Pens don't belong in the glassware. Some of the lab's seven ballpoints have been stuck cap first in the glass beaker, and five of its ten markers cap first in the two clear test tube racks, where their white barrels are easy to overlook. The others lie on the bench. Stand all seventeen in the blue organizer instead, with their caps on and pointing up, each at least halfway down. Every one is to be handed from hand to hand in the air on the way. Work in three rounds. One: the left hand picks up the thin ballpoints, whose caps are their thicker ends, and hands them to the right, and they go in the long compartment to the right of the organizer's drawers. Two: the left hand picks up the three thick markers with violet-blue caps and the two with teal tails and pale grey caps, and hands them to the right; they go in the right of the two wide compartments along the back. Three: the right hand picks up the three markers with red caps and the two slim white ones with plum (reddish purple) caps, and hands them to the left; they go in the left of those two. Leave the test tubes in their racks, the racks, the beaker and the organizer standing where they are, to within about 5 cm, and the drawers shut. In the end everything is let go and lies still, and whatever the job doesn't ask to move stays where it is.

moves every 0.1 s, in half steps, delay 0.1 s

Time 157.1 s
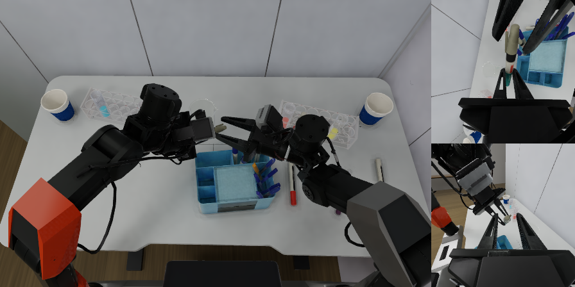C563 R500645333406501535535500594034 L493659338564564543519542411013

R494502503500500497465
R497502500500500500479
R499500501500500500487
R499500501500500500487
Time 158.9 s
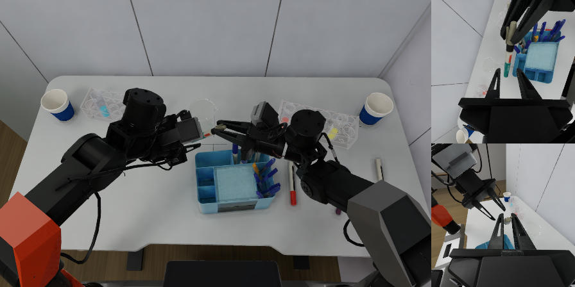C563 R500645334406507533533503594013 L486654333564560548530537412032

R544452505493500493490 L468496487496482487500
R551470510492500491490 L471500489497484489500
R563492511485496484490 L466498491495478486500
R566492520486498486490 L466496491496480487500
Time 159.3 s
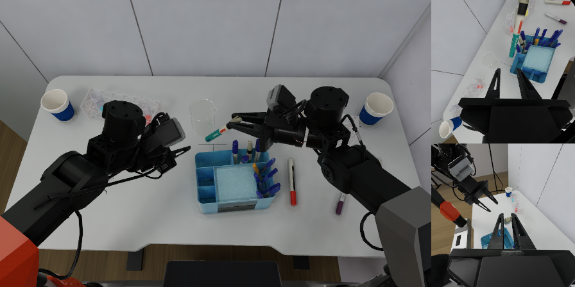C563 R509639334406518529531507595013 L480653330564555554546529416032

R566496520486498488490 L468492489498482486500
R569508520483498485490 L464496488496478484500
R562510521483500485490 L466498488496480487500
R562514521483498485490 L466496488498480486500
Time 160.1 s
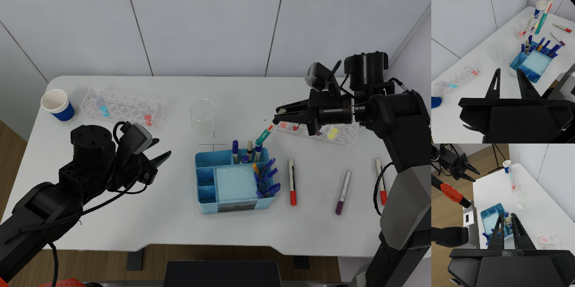C563 R533643340411542518529520594013 L470651325559547566570511429032

R514534506492498494490 L476498492499486490500
R513530505493500496490 L480498494497488491500
R511524503493500496490 L483498497499490493500
R510518502494500497490 L486498497499492496500
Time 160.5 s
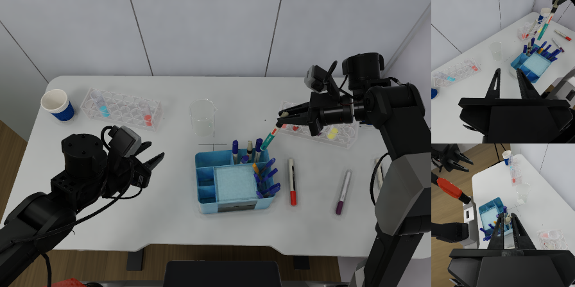C563 R535649341412546515528524593013 L466651324556544570576505435032

R506516503 L484498498499492496500
R504516502 L484498498500492494500
R503518500 L484498498500492494500
R504514499 L486498497499492496500
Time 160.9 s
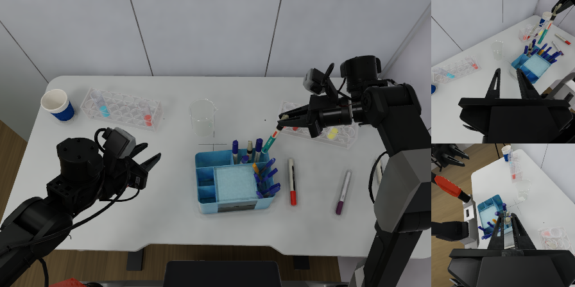C563 R536653341413547514528526592013 L464651323555543571579502438032

R504512499 L487498498499494496500
R504506499 L490498498
L493500501
L496500501
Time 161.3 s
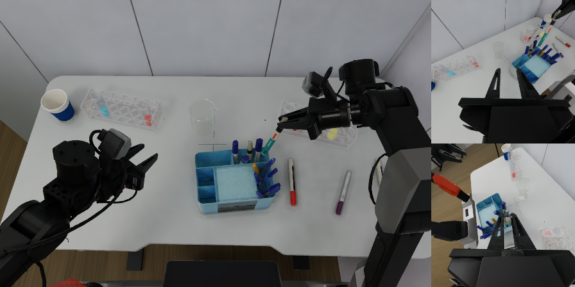C563 R536655341413547514528526592013 L463651323554543573580500441032

L496500501
L496498501
L496498501
hold
hold
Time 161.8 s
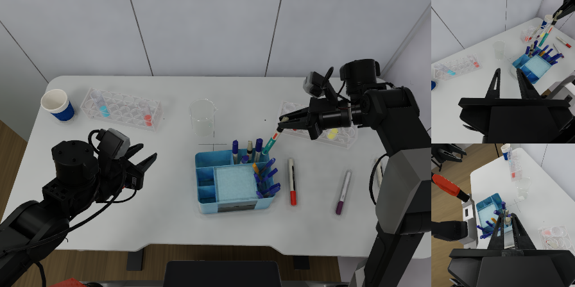C563 R536655341413547514529526592013 L462651323553543573581500441032

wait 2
R494508500500502494490
R490516501500504492490
R480538497499508484490
R472558494499512476490
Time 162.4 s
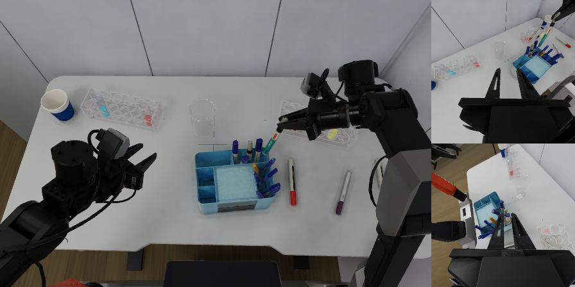C563 R536657342416551517533524591013 L462651323553542573581500441032

R468566487499514473490
R471568487499514473490
R475564488499512476490
R478564491499510479490
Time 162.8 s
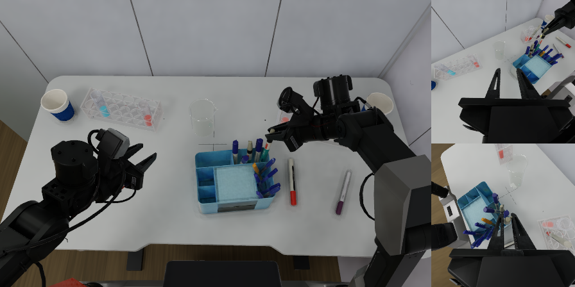C563 R531670341429566526546516587013 L462651323553542573581500441032

R487554493499504490490
R493546493
R499534496
R500526497
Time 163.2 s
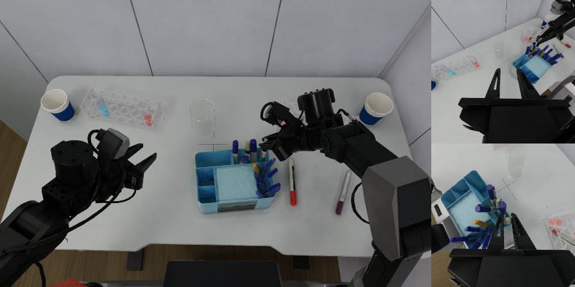C563 R529680340435571528550512586013 L462651323553542573581500441032

R499512499
R499504499
R499502501500500500514
R499502501500500500512
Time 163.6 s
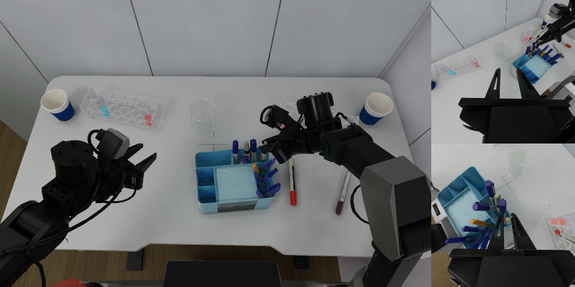C563 R529682340435571528550512586014 L462651323553542573581500441032

R497502500499500499509
hold
hold
hold
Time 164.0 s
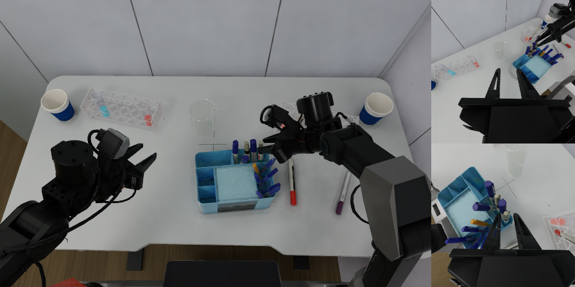C563 R529682340435571528550512586024 L462651323553542573581500441032

hold
hold
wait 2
R509486497
R514470495
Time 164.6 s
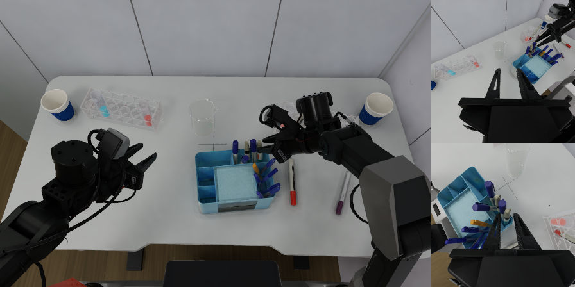C563 R529682340435571527550513586024 L462651323553542573581500441032

R537452495510506504500
R558440497520510506500
R575456498522512506500
R578478500521514505500
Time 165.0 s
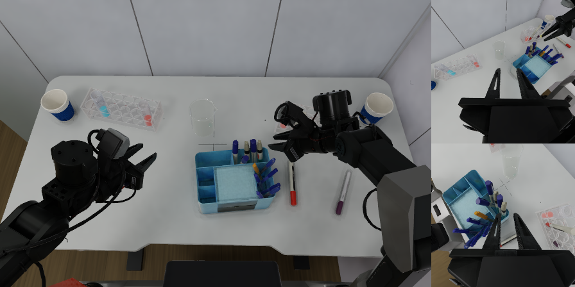C563 R536674339435568535553508584024 L462651323553542573581500441032

R581494500518514505500
R581500500520514506511
R581504503521514505511
R579508502521514505507
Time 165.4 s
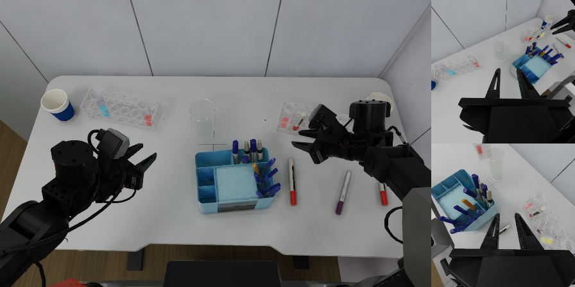C563 R551672340436559549560498580031 L462651323553542573581500441032

R579508502521514505500
R582508502521516505500
R582508502520516506500
R573510505518514505500
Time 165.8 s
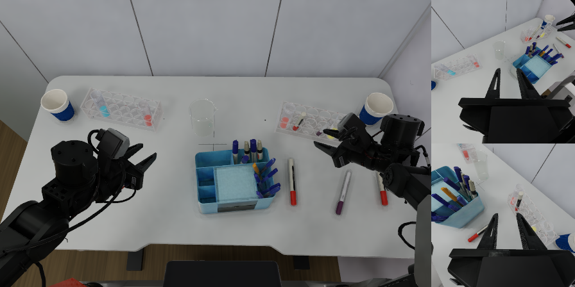C563 R566673341439548563568489573034 L462651323553542573581500441032

R565512507517512503500
R554512507514510503500
R544512505508508503500
R534510504507506502500
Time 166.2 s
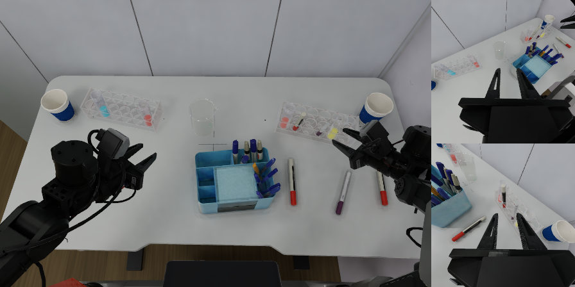C563 R578674342443539573573483566034 L462651323553542573581500441032

R521504502506504500500
R508508506504504502500
R501506513506502503500
R498510513504502502500
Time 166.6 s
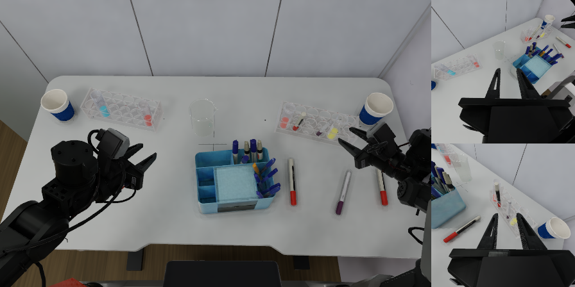C563 R581675344445535576575481563034 L462651323553542573581500441032

R497512511504502502500
R497508511
R498510513503502500500
R498506510
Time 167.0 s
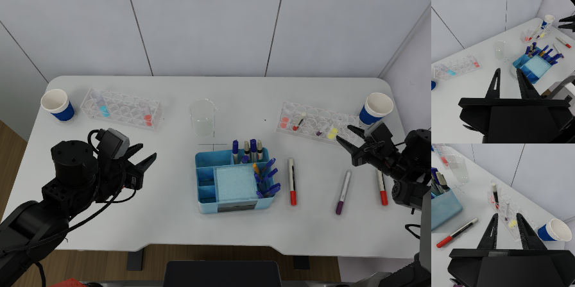C563 R581676347446532578576480561034 L462651323553542573581500441032

R497506503
hold
hold
hold
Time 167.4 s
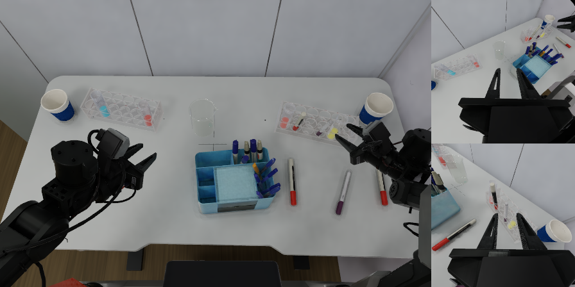C563 R581677348446532578577479561034 L462651323553542573581500441032

R494504506 L504500499504500502500
R490506512 L504502499506502503500
R481512526 L513504496513508505500
R475514538 L518506496518510508500
R472514538503500500500 L524508494525512512500
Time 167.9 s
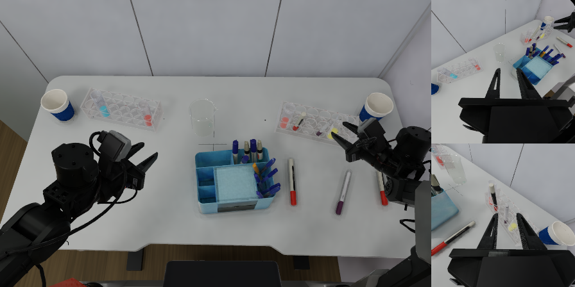C563 R579679351447532579577480560034 L463650323554538575579505439032

R475512532 L528510492529516513500
R482508522 L533510491531518512500
R488504517 L531512492529516511500
R494500508500500500465 L530512494529516511500
